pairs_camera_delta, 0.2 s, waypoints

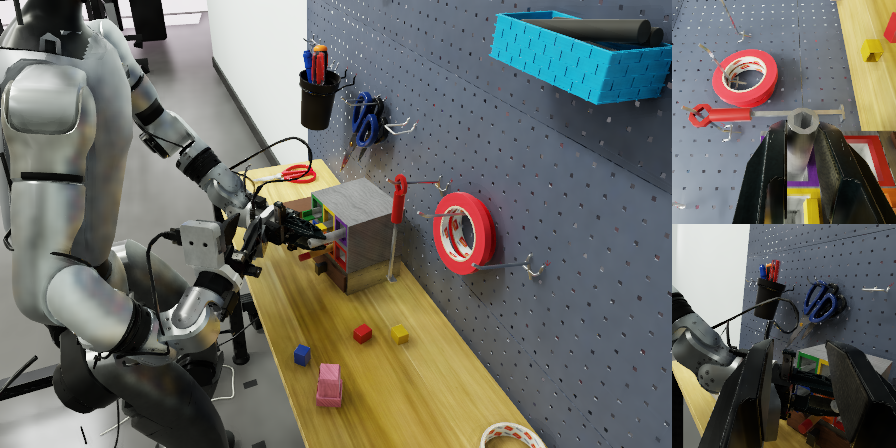R -128 -4 752, 29 -77 57, 94 10 -34, 31. L -26 28 855, 82 31 -47, 0 84 54, 15. Camera 605, 0 -84 -55

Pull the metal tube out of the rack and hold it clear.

R: position x=+0 y=+0 z=+0 grip=+1 | L: position x=-19 y=+3 z=-12 rotation rx=+0.3 ry=+0.2 rz=+0.0 grip=-11
